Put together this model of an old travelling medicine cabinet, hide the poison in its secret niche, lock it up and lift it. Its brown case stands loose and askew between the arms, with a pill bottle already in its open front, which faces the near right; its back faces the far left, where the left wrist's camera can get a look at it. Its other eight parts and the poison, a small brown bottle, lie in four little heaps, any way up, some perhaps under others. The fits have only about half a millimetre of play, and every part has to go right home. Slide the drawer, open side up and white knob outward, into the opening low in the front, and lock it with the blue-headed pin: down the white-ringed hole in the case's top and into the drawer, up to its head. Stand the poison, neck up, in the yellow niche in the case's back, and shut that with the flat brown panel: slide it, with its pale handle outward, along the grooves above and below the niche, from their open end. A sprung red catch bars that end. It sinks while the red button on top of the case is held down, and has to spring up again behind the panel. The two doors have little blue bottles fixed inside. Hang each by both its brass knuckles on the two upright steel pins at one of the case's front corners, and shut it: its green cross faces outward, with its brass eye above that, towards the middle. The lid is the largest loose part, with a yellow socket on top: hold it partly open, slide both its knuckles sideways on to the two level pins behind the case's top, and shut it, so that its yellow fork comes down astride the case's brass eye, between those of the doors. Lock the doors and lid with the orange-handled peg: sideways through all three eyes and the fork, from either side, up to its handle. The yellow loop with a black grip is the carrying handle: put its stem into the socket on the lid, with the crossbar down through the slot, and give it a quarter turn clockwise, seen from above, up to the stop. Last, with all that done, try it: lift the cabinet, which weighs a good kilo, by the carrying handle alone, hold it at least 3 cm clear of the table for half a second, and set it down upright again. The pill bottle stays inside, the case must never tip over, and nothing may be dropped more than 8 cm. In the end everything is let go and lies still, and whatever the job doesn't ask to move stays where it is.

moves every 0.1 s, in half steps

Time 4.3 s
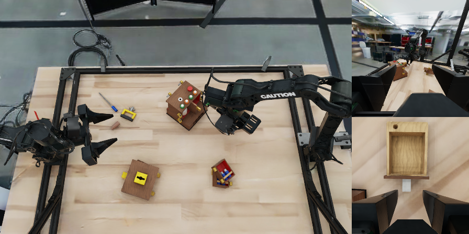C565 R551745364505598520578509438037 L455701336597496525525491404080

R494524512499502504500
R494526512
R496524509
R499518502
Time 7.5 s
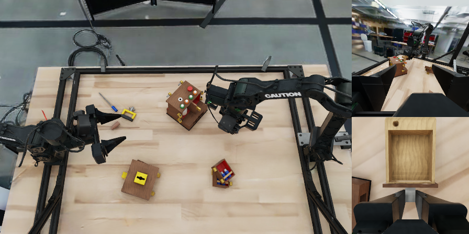C565 R550741364501598522587510451014 L461705338596503529529482406080

R499504494501484498490 L526514506488496503500
R501504494501486498490 L525514511489496505500
R499504496500490500490 L516508507492498502500
R499504496500490500490 L515510505492496502500
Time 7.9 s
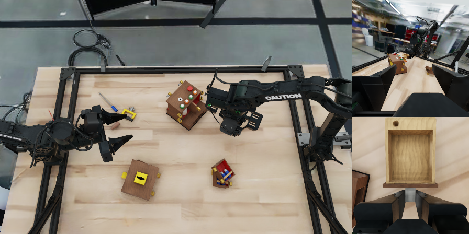C565 R550742363500597522591510459014 L465708339595508531532477408080

R499502494502488500490 L520518506493496504500
R501504494501488498490 L523518509491494504500
R499504494500488500490 L523518509490494502500
R499504494502488500490 L522520507489496505500
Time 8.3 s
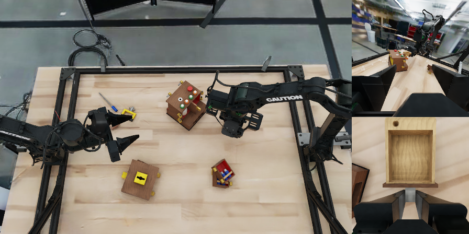C565 R550743362498597523594509467014 L469712341593514534536473411080

R499504494501488498490 L523518509489494505500
R499502496501490498490 L516512507493496504500
R499502496500492500490 L515514505494496501500
R501504496500490500490 L518518506492496502500
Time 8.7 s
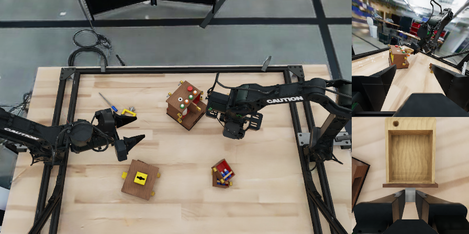C565 R549743361497597523596509473014 L472716342591519536540469414080

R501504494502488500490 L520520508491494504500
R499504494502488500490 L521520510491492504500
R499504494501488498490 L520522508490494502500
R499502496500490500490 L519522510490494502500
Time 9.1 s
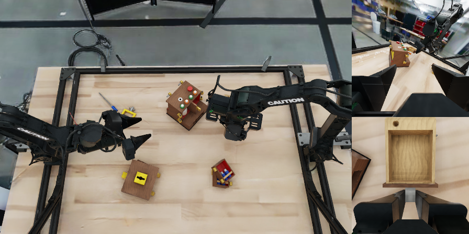C565 R549744359496597523598509481014 L476720344589523539545465418080

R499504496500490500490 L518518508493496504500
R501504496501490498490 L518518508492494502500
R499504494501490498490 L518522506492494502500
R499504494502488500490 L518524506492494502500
